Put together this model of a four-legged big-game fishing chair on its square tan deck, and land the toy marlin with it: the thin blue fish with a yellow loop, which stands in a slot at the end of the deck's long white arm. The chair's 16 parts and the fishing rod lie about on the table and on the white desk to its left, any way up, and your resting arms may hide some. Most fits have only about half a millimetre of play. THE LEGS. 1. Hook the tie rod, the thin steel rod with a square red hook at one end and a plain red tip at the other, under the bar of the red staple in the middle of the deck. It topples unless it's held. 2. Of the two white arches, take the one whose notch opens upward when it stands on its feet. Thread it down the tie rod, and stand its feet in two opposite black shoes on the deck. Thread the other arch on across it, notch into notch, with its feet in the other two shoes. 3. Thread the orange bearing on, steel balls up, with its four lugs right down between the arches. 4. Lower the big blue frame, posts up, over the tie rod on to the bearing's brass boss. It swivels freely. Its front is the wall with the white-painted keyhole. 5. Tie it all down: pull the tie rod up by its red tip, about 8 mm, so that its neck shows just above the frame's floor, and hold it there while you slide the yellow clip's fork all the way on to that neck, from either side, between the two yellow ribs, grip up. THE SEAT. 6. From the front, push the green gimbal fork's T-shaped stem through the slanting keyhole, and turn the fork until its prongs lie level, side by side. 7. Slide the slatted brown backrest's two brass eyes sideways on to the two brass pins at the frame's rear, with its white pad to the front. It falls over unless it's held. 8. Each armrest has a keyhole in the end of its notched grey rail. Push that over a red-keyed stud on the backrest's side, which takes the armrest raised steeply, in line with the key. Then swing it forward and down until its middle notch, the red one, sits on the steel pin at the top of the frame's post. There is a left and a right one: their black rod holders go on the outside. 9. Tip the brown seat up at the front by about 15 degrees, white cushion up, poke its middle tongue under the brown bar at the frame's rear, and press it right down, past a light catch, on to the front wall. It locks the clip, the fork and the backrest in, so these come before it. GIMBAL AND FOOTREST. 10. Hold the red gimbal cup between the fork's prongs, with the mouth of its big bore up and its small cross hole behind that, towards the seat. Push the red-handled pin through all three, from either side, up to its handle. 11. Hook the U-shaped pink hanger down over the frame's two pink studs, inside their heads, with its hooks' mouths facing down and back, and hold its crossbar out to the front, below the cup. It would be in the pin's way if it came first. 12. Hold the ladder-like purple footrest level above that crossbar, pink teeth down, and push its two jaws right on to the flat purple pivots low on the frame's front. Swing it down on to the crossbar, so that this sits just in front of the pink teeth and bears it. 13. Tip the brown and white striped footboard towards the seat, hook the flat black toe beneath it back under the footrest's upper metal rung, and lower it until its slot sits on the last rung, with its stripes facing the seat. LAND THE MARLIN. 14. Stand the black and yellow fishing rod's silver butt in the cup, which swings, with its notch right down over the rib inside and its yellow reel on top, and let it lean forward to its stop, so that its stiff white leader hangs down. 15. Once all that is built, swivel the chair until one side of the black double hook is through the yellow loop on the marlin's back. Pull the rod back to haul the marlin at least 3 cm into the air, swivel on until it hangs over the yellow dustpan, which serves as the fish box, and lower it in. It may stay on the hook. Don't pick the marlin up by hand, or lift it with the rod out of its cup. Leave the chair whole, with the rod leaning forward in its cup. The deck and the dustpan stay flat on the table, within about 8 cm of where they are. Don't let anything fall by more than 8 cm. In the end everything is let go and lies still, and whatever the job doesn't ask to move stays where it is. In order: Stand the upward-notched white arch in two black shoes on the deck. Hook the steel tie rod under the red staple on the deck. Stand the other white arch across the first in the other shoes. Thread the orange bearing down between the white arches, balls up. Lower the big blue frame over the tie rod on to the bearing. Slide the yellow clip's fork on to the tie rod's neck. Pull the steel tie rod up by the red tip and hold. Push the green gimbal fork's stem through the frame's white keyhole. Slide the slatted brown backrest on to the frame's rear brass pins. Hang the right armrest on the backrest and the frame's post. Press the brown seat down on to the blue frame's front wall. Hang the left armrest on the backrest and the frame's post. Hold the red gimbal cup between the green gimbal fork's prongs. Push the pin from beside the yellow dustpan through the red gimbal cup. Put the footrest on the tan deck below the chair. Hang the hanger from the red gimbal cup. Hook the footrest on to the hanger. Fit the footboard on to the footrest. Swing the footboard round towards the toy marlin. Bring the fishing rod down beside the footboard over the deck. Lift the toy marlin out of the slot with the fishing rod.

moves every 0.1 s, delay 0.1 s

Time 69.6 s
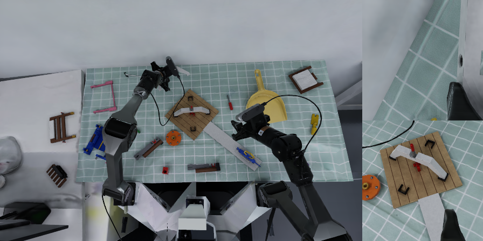C572 R539704312459573554586513549037 L466745388511582556541547422024

R502516506499505500500 L525477505518517507490
R500506505500503500500 L527476503518517506490
R500500503 L530476501518518506490
L532476499518518505490
L534476495517519505490
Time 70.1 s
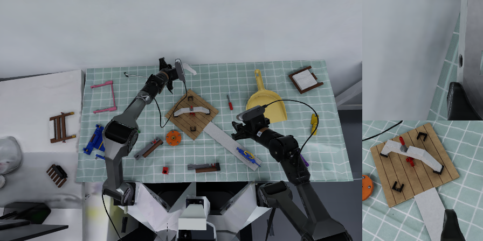C572 R540707314461573555589514544037 L474738390518570569521566428024

L535477493517519505490
L536476489517520504490
R499498501 L538477487517520503490
L539477483516520503490
R500498501 L540478481515520502490
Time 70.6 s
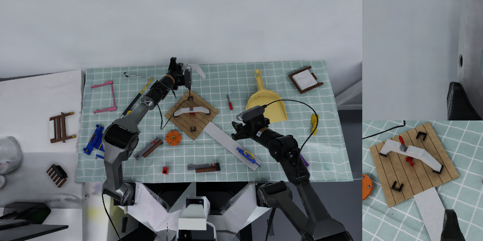C572 R540708314461574555589513544037 L489729387536553577497583444024

R500498501 L540479477514521501490
L540479474514522501490
L529485480509516500490
L529487477508515499490
L530487473509515499490
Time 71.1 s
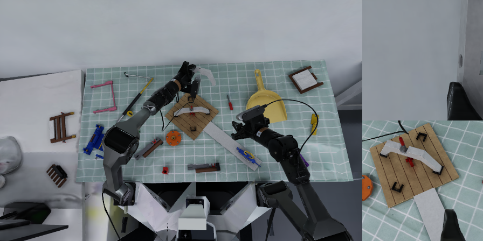C572 R540707314461573556589513544037 L502723381553541574483591462024

L525489476507513499490
L527488473508515499490
L528487470508516499490
L524490473507514499490
L526490468508515499490
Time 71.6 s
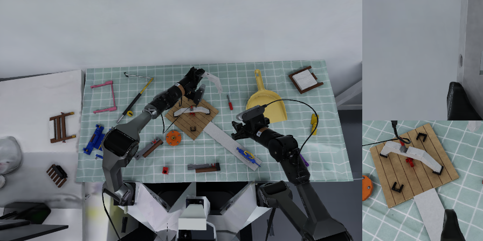C572 R540707314461573556589513544037 L512719371567533566477594476024

L527490464508517499490
L523491468507515499490
L524491465507516499490
L524491461507517498490
L521492464506515498490
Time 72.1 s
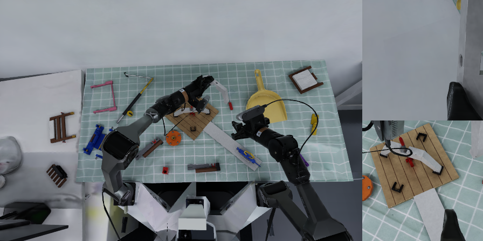C572 R540707314461573556589513544037 L520716360580527554474596490024

L521492460506516498490
L520492458506517498490
L517493460506516498490
L515494461505515498490
L513495465504513498490
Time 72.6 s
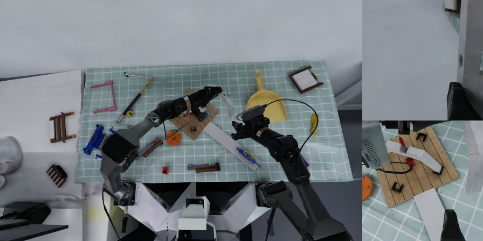C572 R540707314461573556589513544037 L527714346590521538476597503024

L511495468503512498490
L509496471503511499490
L506497478502508499490
L505498481501506499490
L504498482501505499490
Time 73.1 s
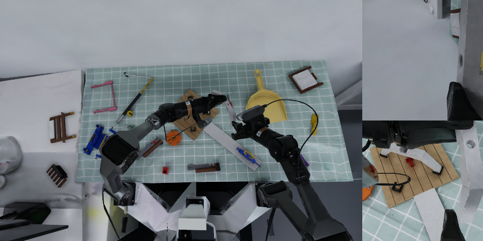C572 R540707314461573556589513544037 L530713338594519528478597510024

L504498483501505499490
L504498483501505499490
L504498484500505499490
L503498484500505499490
L503498486500504499490
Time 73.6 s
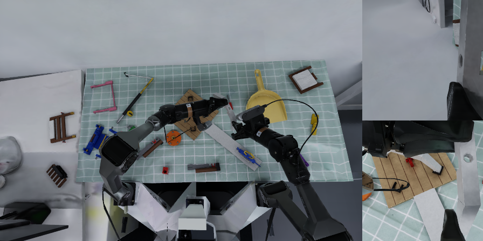C572 R540707314461573556589513544037 L531712334596518523479597513024

L502499488499503499490
L501499491
L501499493
L501499493
L501499493
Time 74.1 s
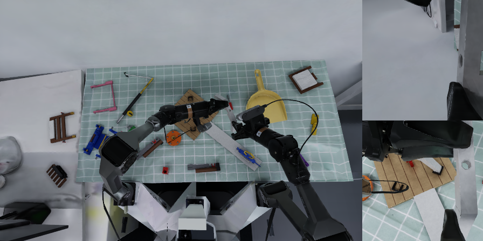C572 R540707314461573556589513544037 L532712333596518521479597514024

L501499494
L500499497
hold
hold
hold
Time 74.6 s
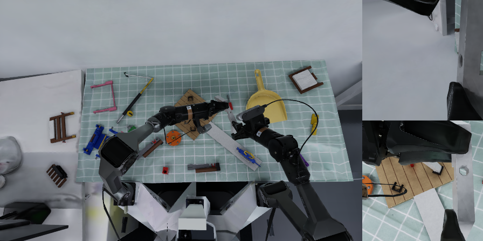C572 R540707314461573556589513544037 L532712331596518520480597513024

hold
R496507502
R493512504500501500500
R493514504
R495516504
R497515504
R497514504
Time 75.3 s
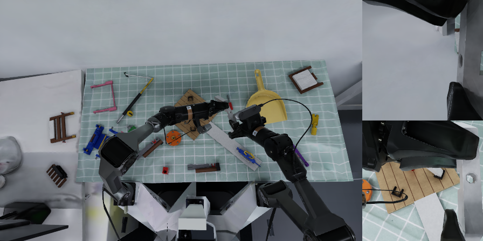C572 R538710316461573557589513544037 L532712331596517520480597513024

R498511502
R498510501
R498510501
R497511502
R497512502
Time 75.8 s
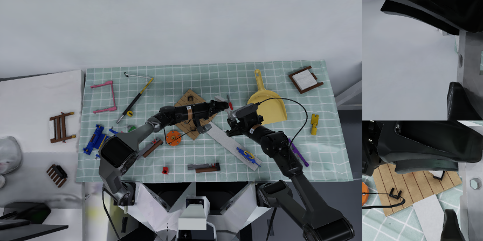C572 R537713318462573556589513544037 L532712331596517520480597513024

R498510500498501500463
R500508499498501500463
R501507498498501500478
R501506498499501499485
R501506498499501499485
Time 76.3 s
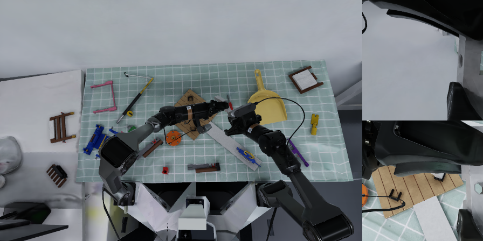C572 R536714319462573556589513544016 L532712331596517520480597513024

R501506498499501500485
R502506498
R502505498
R501504497
R501504497
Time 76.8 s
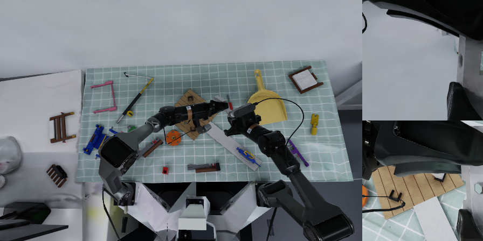C572 R535715319462573557589513544016 L531712331596518520479597513024

R501504498
R501503498 L501498500
R501502498 L501498500
R501502498 L501498501
R501502498 L501498500
R501502498 L501498500
R501502498 L501498500
R501502499 L501498501
R501502499 L501498501
L500498501
L500497501
L500497501
L500498501500500499514
L500498501501500499514
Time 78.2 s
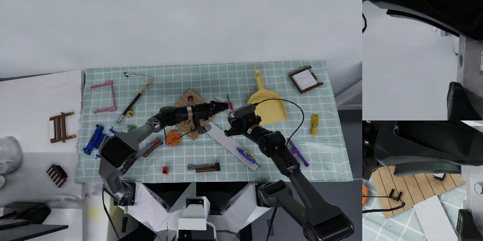C572 R536715319462573556589514543016 L532713331596518520479597512024

L500498501501500499512
R498497501 L499500501503501500500
R498497501 L499500500503501501500
R498497501 L499500500503501501500
R498497501 L499500500503501500500
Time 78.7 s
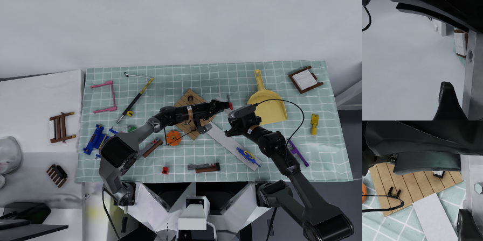C572 R536716319462574556589513543016 L532712331596517520480597510037

R498498501 L494500498502501501500
R499498501 L488501497
R499498501 L482500495
L478500494
L477500492
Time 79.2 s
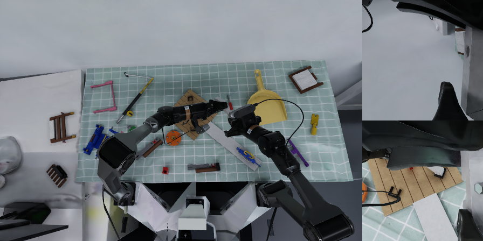C572 R536716318462574555589513544016 L529711331596517520480597513037

L478500491
R500496503 L480507493495498503500
R500494504 L481513495491495505500
R500494504 L484512497486491505500
R500495504 L486512500483488505500
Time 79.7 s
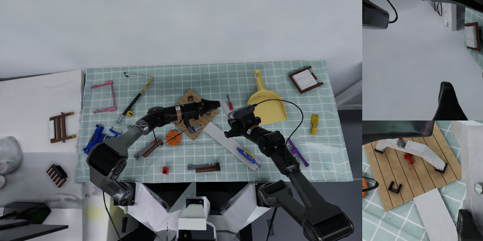C572 R536717318462576554589513544016 L521703329597513523484598512037

R500495503 L487511502480485504500
R500496502 L488510502477484503500
R500498501 L488510500476484501500
R500498500 L487511500475483501500
L487512499476483500500
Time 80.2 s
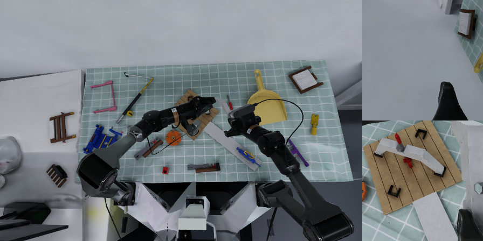C572 R536716319462574555589513544016 L517698330591518538487598486037

L486512499476483500500
L485513498476483499500
L484514497475483499500
L484515496475483498500
L483516495476483497500
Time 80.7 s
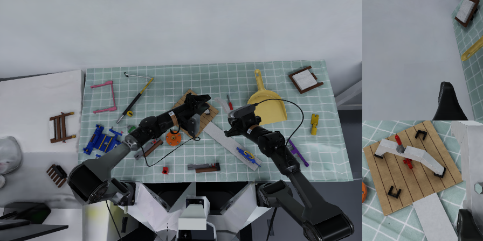C572 R536716318462574555589513544016 L512694330583523551500591459037

L482518494476484497500
L481518493476484497500
L481519492476484497500
L481519491477484497500
L480520490478484497500
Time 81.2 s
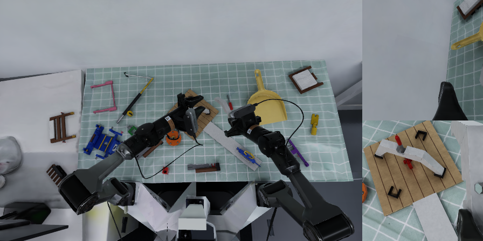C572 R536716318462574555589513543016 L507691327575529560521576438037

L479521490478485498500
L479522490479485498500
L481523490479487498500
L483523490482489500500
L486524491485492502500
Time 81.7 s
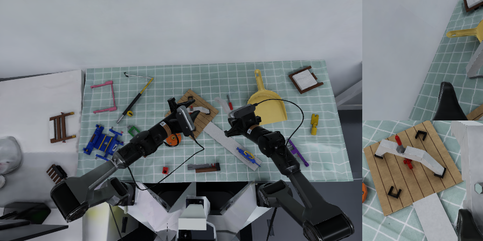C572 R536716318462574555589513543016 L501691324568534565539558429037

L487524491487493502500
L488523491488494502500
L489523491488494502500
L489523492488494502500
L491523493490495503500
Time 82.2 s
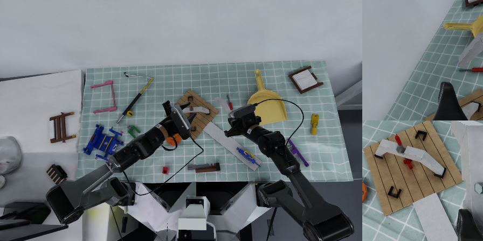C572 R536716318462574555589513543016 L497691322564539566547547426037

L493522495493497504500
L495522496495498505500
L496522497496499506500
L496522497496499506500
L496522498497499507500
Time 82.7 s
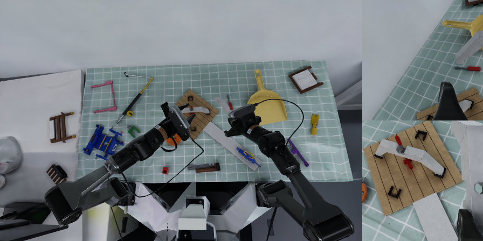C572 R536716318462574555589513543016 L496692321563541566550542425037

L496518498497500506500
L498512499498500504500
L500507500
L500505501
L500503501
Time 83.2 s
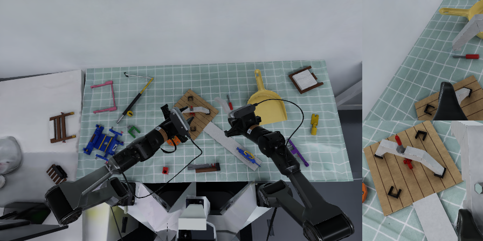C572 R536716318462574555589513543016 L495696320561546565548544424037

hold
hold
hold
L494500495495495497500
L488501490489491494500
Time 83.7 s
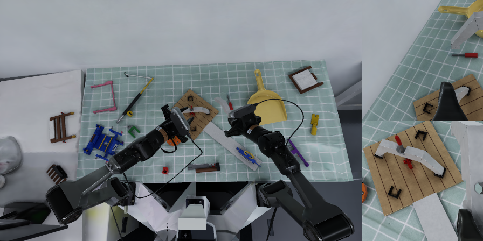C572 R536716318462574555589513543016 L495697320560547565549542424037

L483502484484487492500
L481501481483486491500
L480502479482486491500
L480503479481486491500
L481504479482487492500
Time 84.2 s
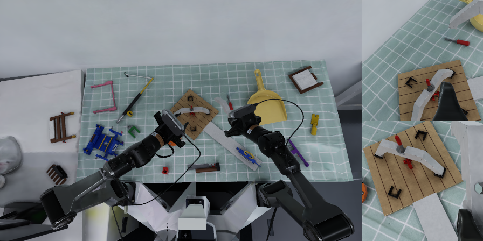C572 R536716318462574555589513543016 L489699314554555564565522427037

L482504479484487492500
L485503482487489493500
L487502484489491494500
L489502491492495498500
L490503495495499500500
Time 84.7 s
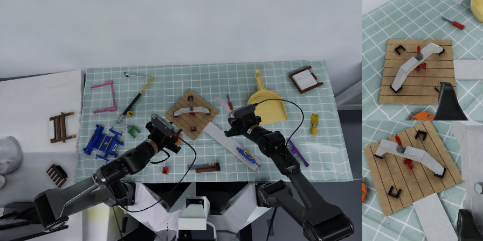C572 R536716318462574555589513543016 L483701307548564560577502436037

L490503498497502501500
L490502500498504502500
L490501501498505502500
L490500501499506501500
L491497502500507500500
